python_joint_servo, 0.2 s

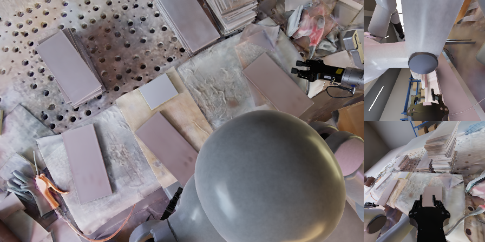R joints -57 21 68 -118 40 39 71, 217 -413 210, 72 50 -49, 35 -86 -36, 34. L joints 55 50 24 -94 93 -5 65, 55 141 58, 51 -86 0, 0 0 -100, 35. Camera 134 84 1100, 13 -8 -99, -50 -87 0
right.servo_j([-0.996, 0.374, 1.193, -2.054, 0.693, 0.675, 1.234])
right.gripper.move(0.034)
left.servo_j([0.960, 0.870, 0.412, -1.633, 1.632, -0.081, 1.140])
left.gripper.move(0.035)

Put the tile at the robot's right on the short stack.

right.servo_j([-1.018, 0.349, 1.125, -2.014, 0.777, 0.656, 1.241])
left.gripper.move(0.034)
